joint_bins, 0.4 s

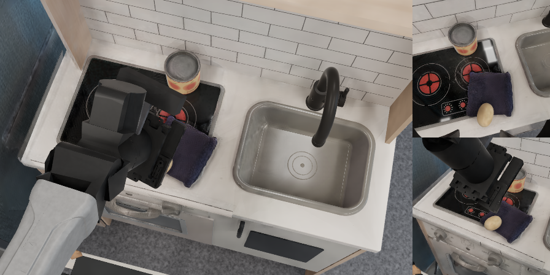R joints -3 70 52 -37 5 9, 284 -23 107, 56 -12 -82, -23 -97 -2, 56. Camera 61 -181 874, 34 9 -94, 25 -97 0

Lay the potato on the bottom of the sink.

127 133 125 135 128 129 192
